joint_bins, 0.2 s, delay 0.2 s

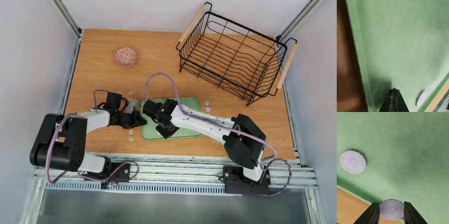R joints 62 121 91 -63 0 16, 183 35 44, -3 -5 -100, 71 -71 1, 24. L joints -6 93 29 -11 46 -18, 224 156 14, 8 -73 -68, 6 -67 74, 0. Camera 16 48 823, 31 0 -95, 3 -100 1

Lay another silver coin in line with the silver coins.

128 128 128 128 128 128 37 129 128 128 127 128 129 0
